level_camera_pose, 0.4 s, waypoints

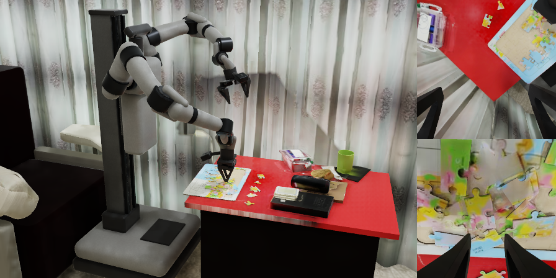R 78 784 1676, 1 100 0, 23 0 97, 34. L 129 489 1861, 29 95 -12, -87 21 -44, 89. Camera 830, 0 34 94, 100 0 0
R519696669501600500523500597034 L532622715529595488413521456089

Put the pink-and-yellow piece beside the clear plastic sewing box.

R513702668499600499508501600035
